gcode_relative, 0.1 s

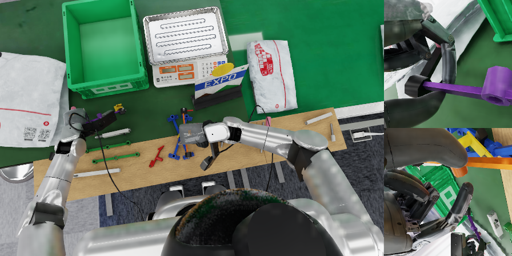R 304 7 89, 34 11 -94, 9 99 14, 20, tips 65 141 102, 67 141 131, 26 100 80, 23 99 84, 8 124 87. L 443 401 61, 5 13 -99, -96 -26 -8, 5, tips 35 -139 96, 21 -128 141, -11 -109 87, -17 -111 85, -26 -133 88. Camera 155 10 1008, 22 -3 -98, -13 -99 0

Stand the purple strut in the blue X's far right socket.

T1 G91 G1 X-0.6 Y0.0 Z1.2 A0.5 B1.4 C-1.3 S25.0
T2 G91 G1 X-2.6 Y-6.2 Z2.2 A-0.3 B-0.5 C-1.4 S0.0
